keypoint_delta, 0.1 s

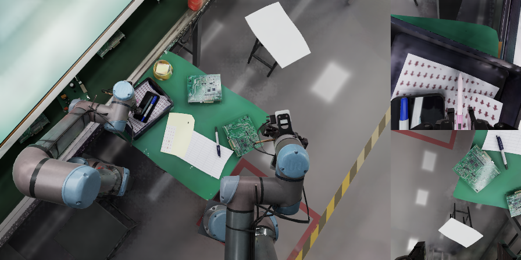R 304 1045 224, 17 87 46, -93 0 35, 88. L -299 1424 409, -10 99 5, -87 -12 48, 18. Camera 1467, 1 98 21, 100 -1 0

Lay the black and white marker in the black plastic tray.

L502478500495500503505501497
